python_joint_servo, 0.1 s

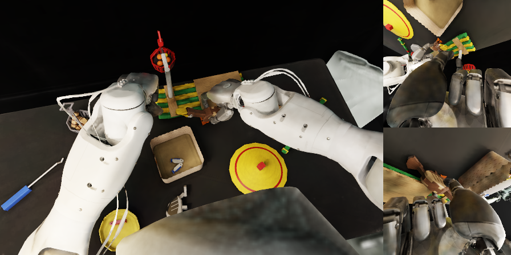R joints 73 -33 5 69 -104 14 -8, 552 -100 42, 0 20 -98, -100 -6 -1, 27, tips -54 -72 200, -51 -109 200, -28 -75 100, -8 -78 94, 10 -86 82. L joints 52 -18 51 89 -125 48 -33, 547 55 167, 7 -14 -99, 99 13 5, 15, tips -44 84 192, -43 106 192, -26 77 97, -6 80 93, 13 86 84. Camera 180 34 788, 41 -8 -91, -20 -98 0
right.servo_j([1.283, -0.581, 0.084, 1.203, -1.808, 0.241, -0.133])
right.gripper.move(0.027)
right.move_thumb(-0.054, -0.072, 0.200)
right.move_index(-0.051, -0.109, 0.200)
right.move_middle(-0.028, -0.075, 0.100)
right.move_ring(-0.008, -0.078, 0.094)
right.move_little(0.010, -0.086, 0.082)
left.servo_j([0.915, -0.317, 0.893, 1.549, -2.184, 0.834, -0.572])
left.gripper.move(0.015)
left.move_thumb(-0.044, 0.084, 0.192)
left.move_index(-0.043, 0.106, 0.192)
left.move_middle(-0.026, 0.077, 0.097)
left.move_ring(-0.006, 0.080, 0.093)
left.move_little(0.013, 0.086, 0.084)

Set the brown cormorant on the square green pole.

right.servo_j([1.293, -0.593, 0.089, 1.225, -1.801, 0.258, -0.141])
right.gripper.move(0.000)
left.gripper.move(0.016)
left.move_thumb(-0.043, 0.084, 0.192)
left.move_index(-0.043, 0.105, 0.192)
